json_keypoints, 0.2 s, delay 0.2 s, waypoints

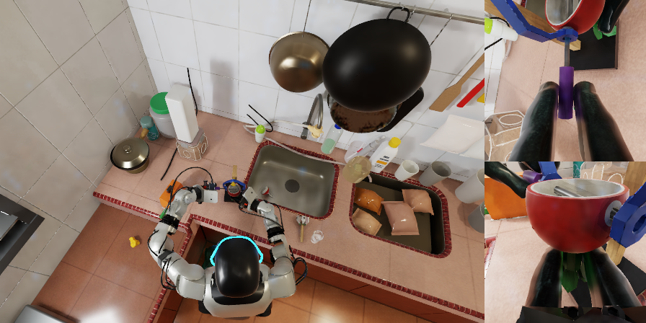R 390 10 75, 56 80 -21, 82 -58 -4, 17. L 397 100 125, 54 -58 -61, -73 4 -68, 12. Camera -105 -2 1131, 54 -2 -84, -1 -100 2
{"right": {"points": [322.7, -86.6, 100.0, 374.7, 20.4, 75.7, 404.6, -0.7, 74.2]}, "left": {"points": [332.3, 169.7, 199.0, 385.3, 101.0, 114.5, 408.7, 99.6, 136.4]}}

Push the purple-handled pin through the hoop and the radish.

{"right": {"points": [323.6, -85.6, 101.3, 382.0, 16.9, 77.0, 398.4, 5.4, 76.3]}, "left": {"points": [331.9, 161.4, 199.3, 389.1, 91.9, 119.4, 403.8, 91.2, 133.0]}}
